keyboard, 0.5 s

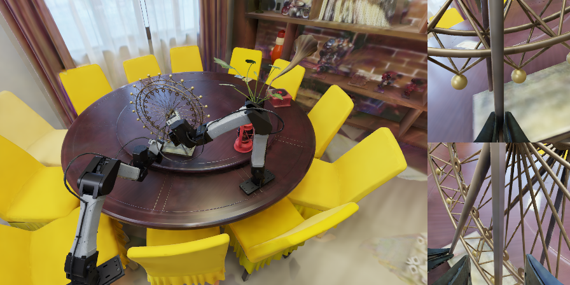R -199 626 813, -52 31 80, 76 -25 60, 41. L -293 753 836, 30 15 94, 89 31 -33, 7. Camera 861, 0 65 76, 100 0 0

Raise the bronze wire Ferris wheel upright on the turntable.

R> d34 r32 s53 L> d1 f1 z35
